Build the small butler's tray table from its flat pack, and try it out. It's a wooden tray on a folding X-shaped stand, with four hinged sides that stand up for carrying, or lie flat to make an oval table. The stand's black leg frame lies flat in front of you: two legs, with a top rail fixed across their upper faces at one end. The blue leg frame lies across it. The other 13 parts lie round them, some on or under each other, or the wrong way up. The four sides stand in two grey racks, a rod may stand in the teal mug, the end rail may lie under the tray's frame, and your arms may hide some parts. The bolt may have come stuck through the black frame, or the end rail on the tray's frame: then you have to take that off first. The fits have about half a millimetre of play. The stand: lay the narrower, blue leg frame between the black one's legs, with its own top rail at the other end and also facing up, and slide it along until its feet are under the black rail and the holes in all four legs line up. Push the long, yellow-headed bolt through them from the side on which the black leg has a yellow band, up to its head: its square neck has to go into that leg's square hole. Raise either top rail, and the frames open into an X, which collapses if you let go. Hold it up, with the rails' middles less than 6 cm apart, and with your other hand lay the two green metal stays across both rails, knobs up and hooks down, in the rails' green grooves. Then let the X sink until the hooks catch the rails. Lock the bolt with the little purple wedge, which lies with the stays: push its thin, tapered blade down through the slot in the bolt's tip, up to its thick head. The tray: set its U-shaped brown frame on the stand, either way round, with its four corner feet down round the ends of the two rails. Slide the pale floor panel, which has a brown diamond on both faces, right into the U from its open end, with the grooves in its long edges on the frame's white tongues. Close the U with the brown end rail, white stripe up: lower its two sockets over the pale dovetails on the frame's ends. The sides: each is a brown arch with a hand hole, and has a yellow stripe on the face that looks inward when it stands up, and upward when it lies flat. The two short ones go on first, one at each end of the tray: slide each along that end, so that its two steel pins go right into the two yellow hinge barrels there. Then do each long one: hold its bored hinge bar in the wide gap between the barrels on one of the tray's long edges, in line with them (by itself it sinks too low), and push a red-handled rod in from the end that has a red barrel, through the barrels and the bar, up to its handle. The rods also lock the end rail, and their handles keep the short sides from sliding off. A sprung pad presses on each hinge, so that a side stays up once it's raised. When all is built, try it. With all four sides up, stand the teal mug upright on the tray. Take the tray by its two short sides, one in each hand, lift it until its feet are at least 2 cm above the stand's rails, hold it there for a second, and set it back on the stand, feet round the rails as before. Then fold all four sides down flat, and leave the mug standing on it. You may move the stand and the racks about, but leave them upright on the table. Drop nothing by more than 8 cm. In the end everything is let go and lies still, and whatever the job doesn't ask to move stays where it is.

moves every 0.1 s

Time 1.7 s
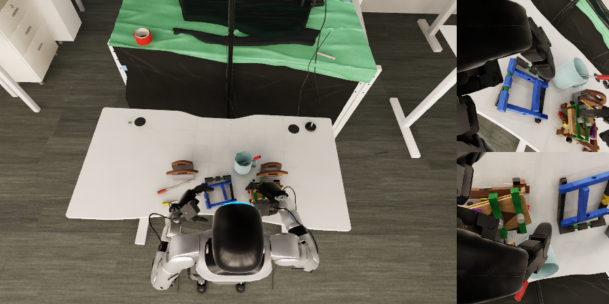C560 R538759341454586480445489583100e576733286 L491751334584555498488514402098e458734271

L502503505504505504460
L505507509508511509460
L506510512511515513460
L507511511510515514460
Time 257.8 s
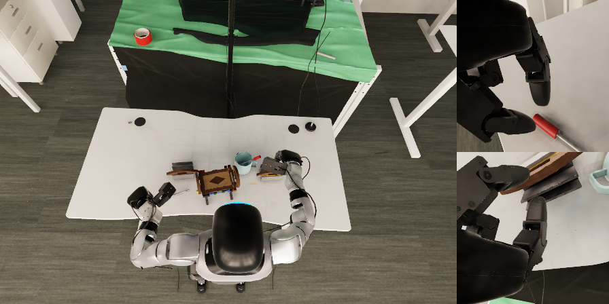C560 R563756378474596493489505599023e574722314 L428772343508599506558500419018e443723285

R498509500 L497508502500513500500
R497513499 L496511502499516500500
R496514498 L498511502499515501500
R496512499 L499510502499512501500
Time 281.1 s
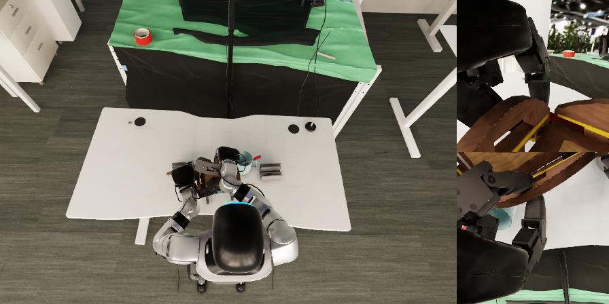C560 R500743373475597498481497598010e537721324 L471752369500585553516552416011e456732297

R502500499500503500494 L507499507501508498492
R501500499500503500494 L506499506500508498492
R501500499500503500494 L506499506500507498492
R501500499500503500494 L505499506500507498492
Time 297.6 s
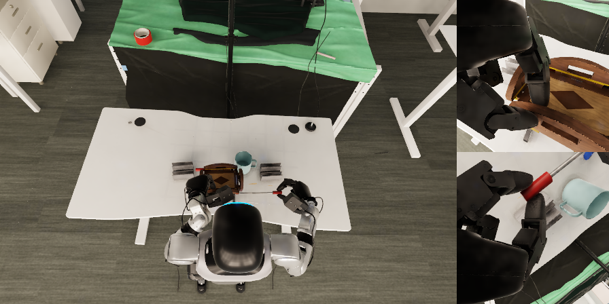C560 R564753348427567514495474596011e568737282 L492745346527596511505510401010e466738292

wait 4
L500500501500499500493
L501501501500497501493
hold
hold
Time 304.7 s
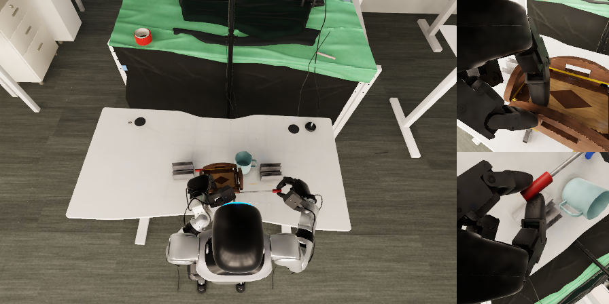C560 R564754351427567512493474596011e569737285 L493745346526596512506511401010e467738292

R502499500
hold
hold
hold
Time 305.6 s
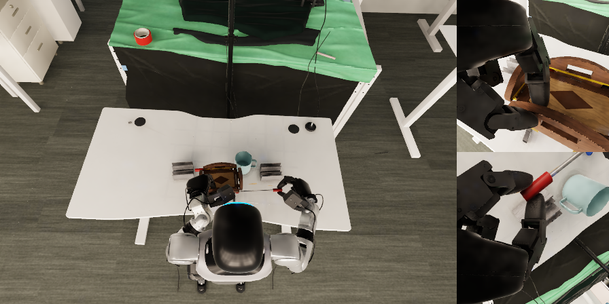C560 R564753351429569514493473596011e569737284 L493745346527595512508510401010e467738292

R499498501500499496493
R499498501500499496493
R498499500
hold
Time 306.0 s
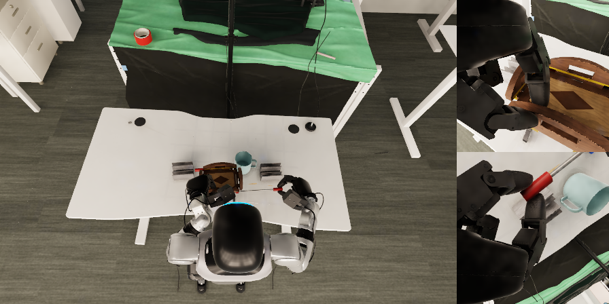C560 R564752351431571514492473596011e569737284 L492745346527595513509511401010e468738292

R498501500
R499502499
R499502499
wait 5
R498500500
R496500500
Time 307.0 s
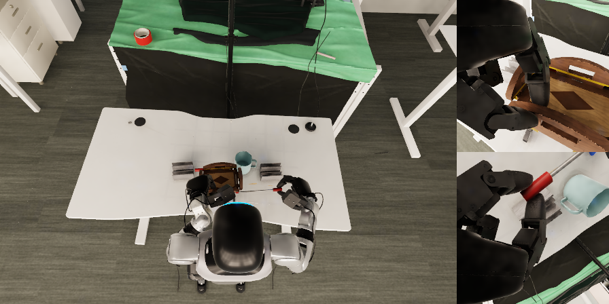C560 R564752351432572514491473596011e569737284 L492745346527595513510511401010e468738292

R495500500
R494500500
R494500500
R494499500
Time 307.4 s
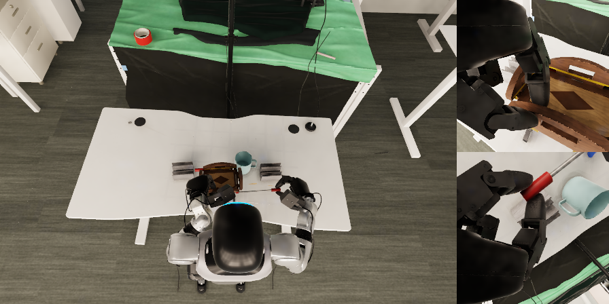C560 R562752351432572513491474596011e568737284 L492745346527595513510511401010e468738292

R493499500
R491500500
R490500499
R490500499
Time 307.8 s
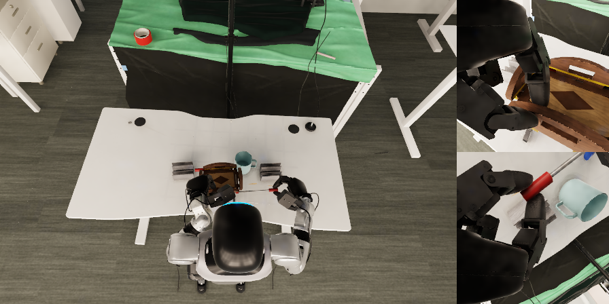C560 R559752351432572513491474596011e567738283 L492745346527595513510511401010e468738292

R491499500
R491499500
R491499500
R490499500
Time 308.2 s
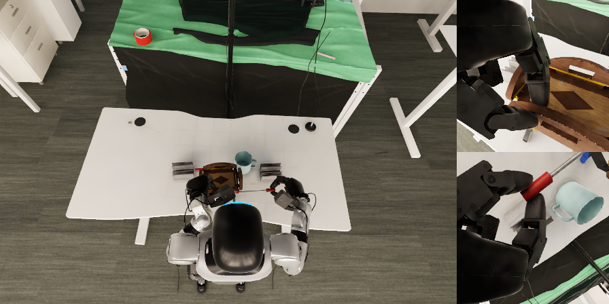C560 R557752351432572513491474596011e565738283 L492745346527595513510511401010e468738292

R490499500
R490499500
R492499500
R490499500
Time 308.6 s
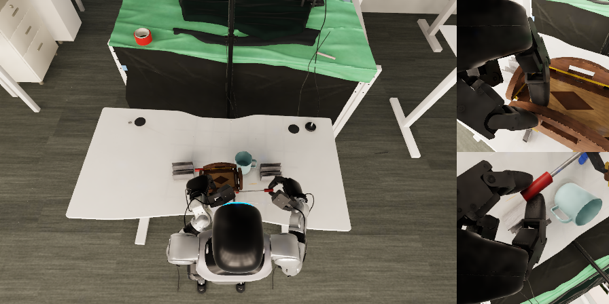C560 R555752350432572514492474596011e564739282 L492745346527595513510511401010e468738292

R489499500
R488499500
R490499499
R490499499
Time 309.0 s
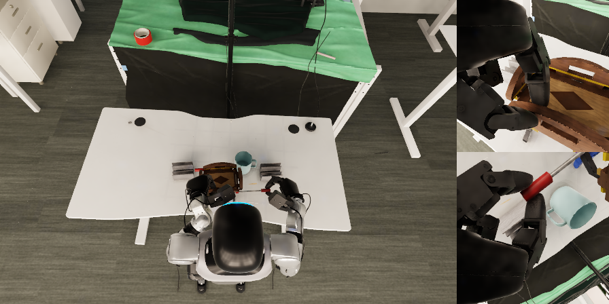C560 R552752350432572513491474596011e562739282 L492745346527595513510511401010e468738292

R491499500
R490499500
R489499500
R488499500
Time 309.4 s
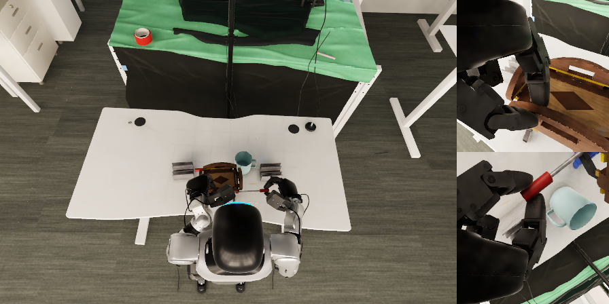C560 R550753350433572514493474596011e561740281 L492745346527595513510511401010e468738292

R487498499
R486498499
R486498499
R484498499
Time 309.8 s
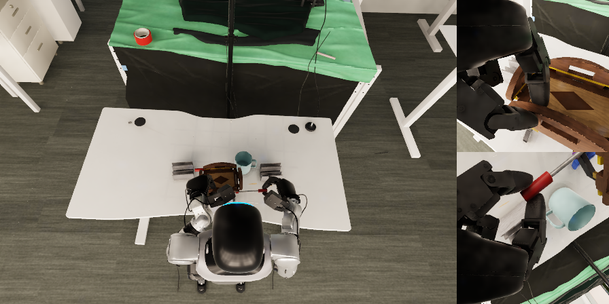C560 R548753350433573515493474596011e560740281 L492745346527595513510511401010e468738292

R483497499
R487498499
R486498499
R485498499
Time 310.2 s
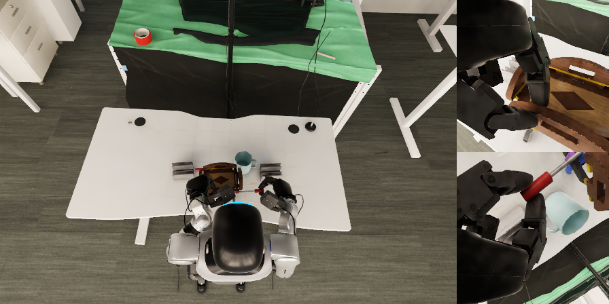C560 R545753350432572514493474596011e558740280 L492745346527595513510511401010e468738292

R487498499
R487498499
R487498499
R487497499
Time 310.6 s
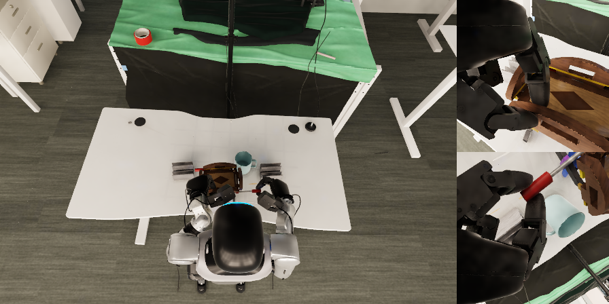C560 R542753349433572514492474596011e557741280 L492745346527595513510511401010e468738292

R487497499
R487497499
R486498499
R487498499
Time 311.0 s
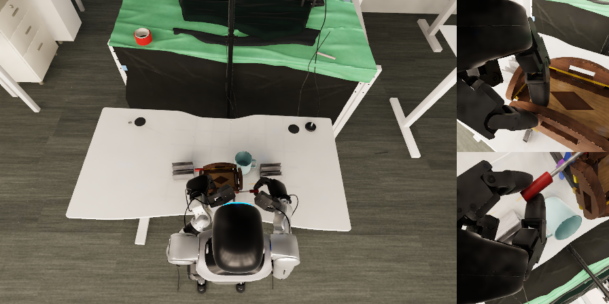C560 R540753349433573514492474596011e555741280 L492745346527595513510511401010e468738292

R487498499
R489498499
R489498499
R488498499
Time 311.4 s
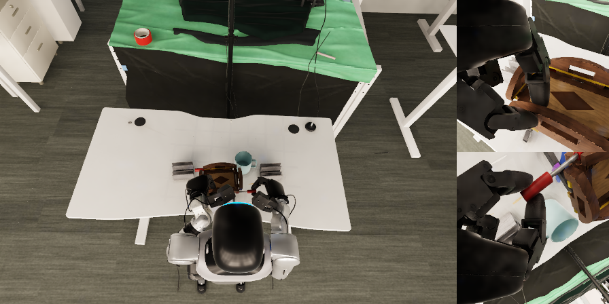C560 R537753349433573514492474596011e554741280 L492745346527595513510511401010e468738292

R486497499
R486497499
R490497499e497500499 Le500500501
R489497500
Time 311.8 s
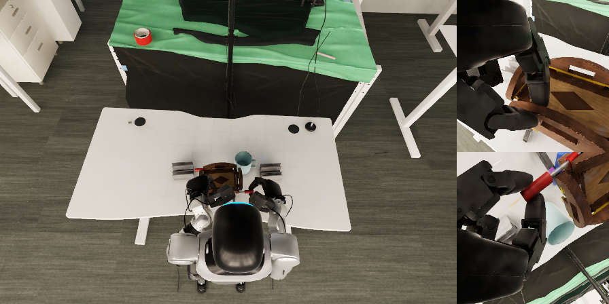C560 R535753349433573514492474596011e552741279 L492745346527595513510511401010e468738292

R488497500
R489497500
R491497500e500500499 Le500500501
R491497499
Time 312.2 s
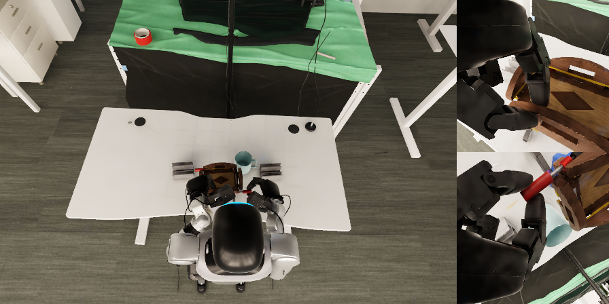C560 R533753349433573514492474596011e552741279 L492745346527595513510511401010e468738292

R488497499
R489497499
R491497500e500500500 Le500500500
R491497500
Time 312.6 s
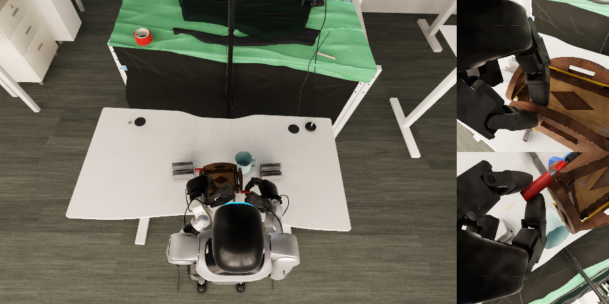C560 R531753348433573514492474596010e552741279 L492745346527595513510511401010e468738292

R488496499
R489497500
R492497500
R494497500
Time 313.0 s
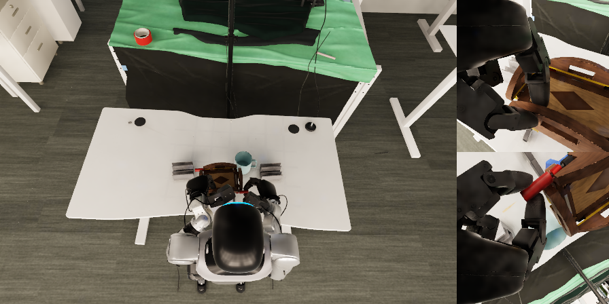C560 R530753348433573514492474596010e552741279 L492745346527595513510511401010e468738292

R494497500
R494497500
R494497500
R496497500
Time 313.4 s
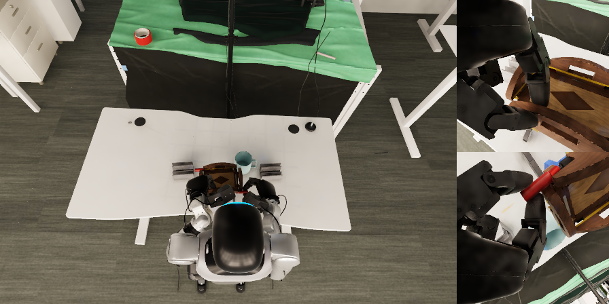C560 R529753348433573514492474596010e551741279 L492745346527595513510511401010e468738292

R497497500
R498497500
R498498500
R498498500
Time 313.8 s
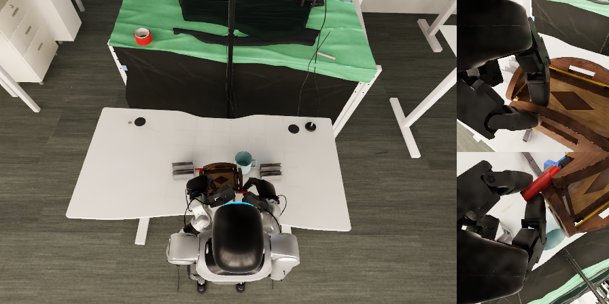C560 R529753348433573514492474596010e551741279 L492745346527595513510511401010e468738292

R498498500
R498498500
R499499500500500500521 L500500500500500500524
R500501500500500500521 L500500500501500500524
R501501500500500500517 L500500500500500500518
R504504500499501499511 L499500500500500500513
